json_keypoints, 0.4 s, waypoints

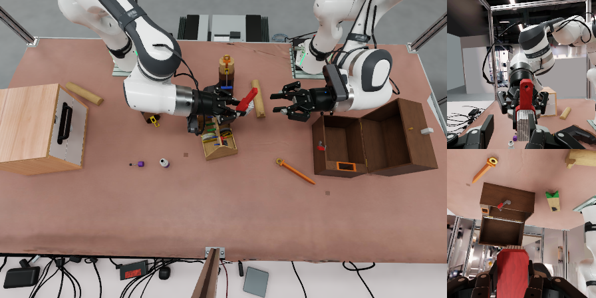R 490 87 352, -11 91 -39, -99 -15 -8, 39. L 497 189 399, 11 -99 2, -99 -11 -5, 46. Camera 836 32 936, -32 -1 -95, -2 100 0
{"right": {"points": [503.8, -23.2, 398.5, 519.0, 91.1, 354.2, 461.3, 82.0, 349.8]}, "left": {"points": [483.9, 308.3, 397.1, 464.2, 185.4, 397.5, 530.0, 192.8, 401.0]}}

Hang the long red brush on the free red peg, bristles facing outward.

{"right": {"points": [519.9, -16.0, 389.9, 520.2, 97.0, 348.3, 500.2, 94.9, 347.2]}, "left": {"points": [483.9, 308.3, 397.2, 464.6, 185.4, 397.5, 529.7, 192.8, 401.0]}}
